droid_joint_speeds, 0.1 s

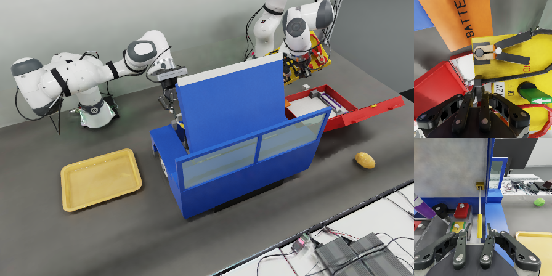R joints -43 76 108 -141 -116 81 96, 475 -193 306, 75 0 -66, 1 -100 0, 42. L joints 39 12 -67 -108 31 83 69, 462 438 326, -22 51 -83, -93 14 34, 16. Camera 1335 -459 1077, -64 29 -71, 41 91 0

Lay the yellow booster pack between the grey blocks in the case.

[0.00, 0.00, 0.00, 0.00, 0.00, 0.00, 0.00, 0.50, 0.19, 0.04, 0.17, -0.11, -0.11, 0.37, 0.14, 1.00]
